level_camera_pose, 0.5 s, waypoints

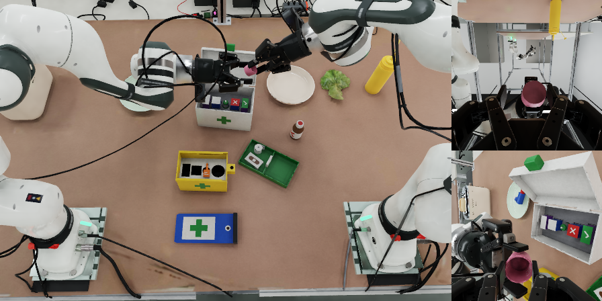R 89 752 652, -78 63 1, 63 78 1, 37. L 73 766 643, 100 9 1, -2 0 100, 64. Camera 1070, 0 90 44, 100 0 0
R522688413422563501563578501037 L518692411600509501498500600064

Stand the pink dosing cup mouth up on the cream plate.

R535689418431572500572569501000 L505692411599511500500499600064
